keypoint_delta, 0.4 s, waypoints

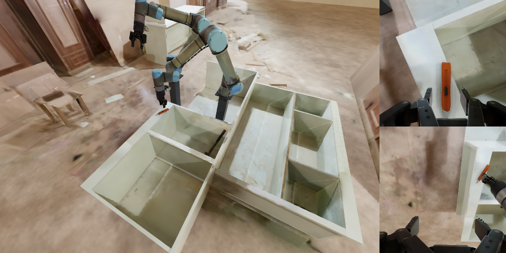R -409 474 1233, -22 87 -43, 87 -2 -49, 87. L -235 866 1013, 0 100 -1, 63 -1 -78, 48. Camera 1354, 0 75 66, 100 0 0

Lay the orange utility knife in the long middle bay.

R500500500496500502504500498 L501548498495500507504499494
